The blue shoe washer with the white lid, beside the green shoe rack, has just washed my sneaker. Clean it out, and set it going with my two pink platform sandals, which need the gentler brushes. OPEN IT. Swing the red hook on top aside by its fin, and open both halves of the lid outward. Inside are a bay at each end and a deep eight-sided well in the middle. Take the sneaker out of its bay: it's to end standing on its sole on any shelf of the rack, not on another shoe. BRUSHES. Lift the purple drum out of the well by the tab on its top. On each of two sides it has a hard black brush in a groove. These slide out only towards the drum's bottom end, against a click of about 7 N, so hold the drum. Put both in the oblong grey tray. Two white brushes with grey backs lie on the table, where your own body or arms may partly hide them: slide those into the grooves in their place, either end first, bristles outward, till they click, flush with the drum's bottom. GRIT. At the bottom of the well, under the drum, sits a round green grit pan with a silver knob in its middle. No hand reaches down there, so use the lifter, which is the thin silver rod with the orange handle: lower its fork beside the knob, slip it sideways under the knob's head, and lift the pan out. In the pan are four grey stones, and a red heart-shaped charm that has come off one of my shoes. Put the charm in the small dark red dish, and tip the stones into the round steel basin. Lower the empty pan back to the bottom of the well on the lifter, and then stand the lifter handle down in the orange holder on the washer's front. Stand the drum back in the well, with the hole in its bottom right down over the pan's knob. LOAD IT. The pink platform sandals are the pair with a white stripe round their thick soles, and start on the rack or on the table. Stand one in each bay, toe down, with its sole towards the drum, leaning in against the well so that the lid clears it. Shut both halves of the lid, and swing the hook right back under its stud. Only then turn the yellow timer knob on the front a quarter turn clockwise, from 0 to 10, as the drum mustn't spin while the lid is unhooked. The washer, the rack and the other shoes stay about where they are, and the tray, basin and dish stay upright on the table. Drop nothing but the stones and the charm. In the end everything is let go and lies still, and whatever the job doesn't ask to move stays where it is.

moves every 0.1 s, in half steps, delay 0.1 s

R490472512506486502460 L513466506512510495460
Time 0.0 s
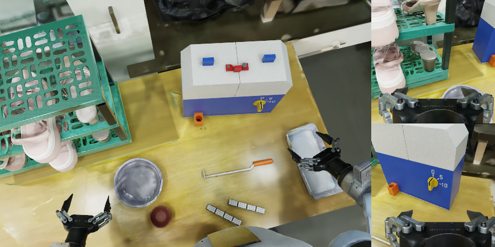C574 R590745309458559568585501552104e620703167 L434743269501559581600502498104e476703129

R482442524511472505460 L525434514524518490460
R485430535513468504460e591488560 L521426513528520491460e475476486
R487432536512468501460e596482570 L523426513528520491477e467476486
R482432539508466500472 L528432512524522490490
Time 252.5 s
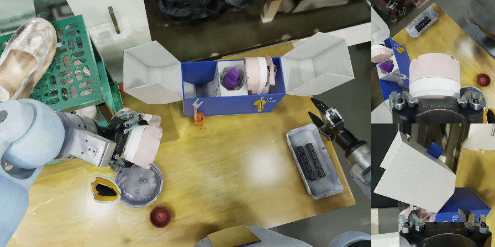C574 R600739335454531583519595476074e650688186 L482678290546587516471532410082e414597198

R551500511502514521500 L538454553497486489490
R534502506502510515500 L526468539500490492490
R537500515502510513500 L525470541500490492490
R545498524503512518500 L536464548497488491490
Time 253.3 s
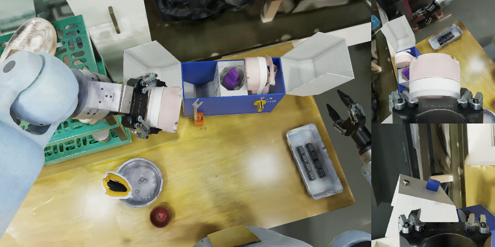C574 R619739343463517591493597479074e646696187 L496665307554582520490529405082e421590211

R551500538503514520500 L539464559498488491490
R536502527502510515500 L526472545500492494490
R513502512500504506500 L526478547498490493490
L533480558497488491490
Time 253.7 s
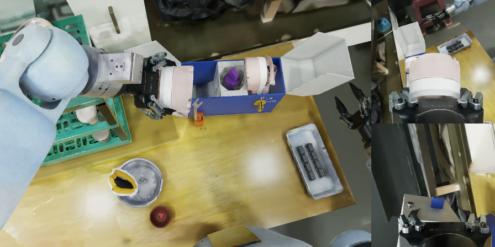C574 R626740348469513594483597481074e645699190 L502660316557579522499527404082e425588219

L541478566497488491490
L528484548498490493490
L525494549497492495490e512508543
L530502559495492494490
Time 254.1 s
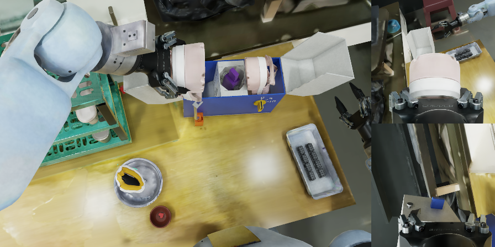C574 R626740348469513594482596480074e645700190 L508658326559578523507524403082e430588228

L538506570494492492490
L525502549495494494490
L518518545494496498490
Re492508498 L519534549492498500490
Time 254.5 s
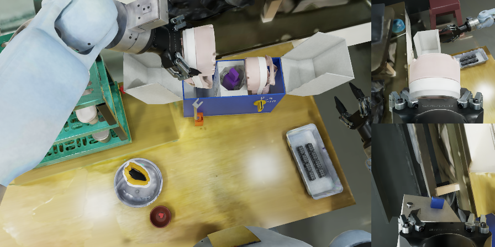C574 R626740348468513594482596480074e645700190 L513660336560577522512519402082e434590239

Re492510498 L522548552489500501490
L514530537494500500490
L512530537494500500490
L513542539491500502490
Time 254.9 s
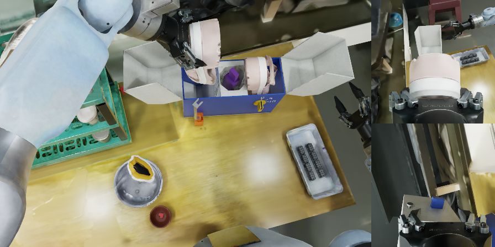C574 R626740348469513594482596480074e644701190 L516669344559579517511512401082e439595251

L517556542491500502490e518548566
L509540532494500500490e505544547
L510528528494500498490
L513524527496502501490
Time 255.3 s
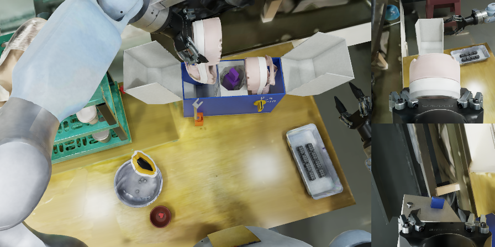C574 R626740348468513594482596481074e644701190 L518679350558581511510506401082e443602260

L510526524496502501490
L506520521496500501490e504532528
L503516520e498532522
L510506515
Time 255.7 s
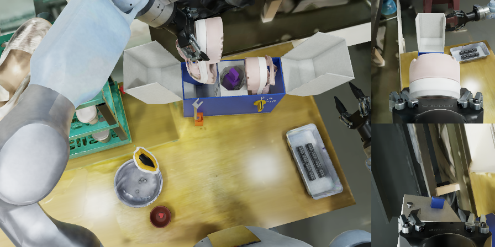C574 R626740348468513594482596481074e644701190 L519684354557582508509503400082e445606266

L505506512498500499490
L505506510
L505506510
L502506509e494522513
